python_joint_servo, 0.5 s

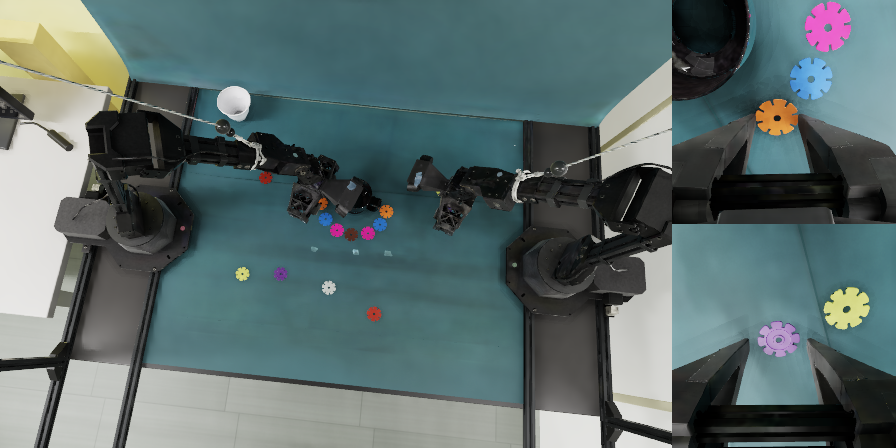R joints -26 1 46 1 43 -8, 120 -229 17, 0 0 -100, 95 -32 0, 42. L joints 19 16 23 -12 42 50, 107 76 23, -8 -20 -98, -92 39 -1, 32. Camera -217 17 1048, 26 2 -97, 11 -99 1
right.servo_j([-0.455, 0.013, 0.807, 0.012, 0.742, -0.138])
right.gripper.move(0.042)
left.servo_j([0.331, 0.283, 0.403, -0.212, 0.726, 0.879])
left.gripper.move(0.032)

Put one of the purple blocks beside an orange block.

right.servo_j([-0.458, 0.031, 0.814, 0.013, 0.720, -0.145])
left.servo_j([0.330, 0.301, 0.404, -0.216, 0.726, 0.880])
left.gripper.move(0.042)
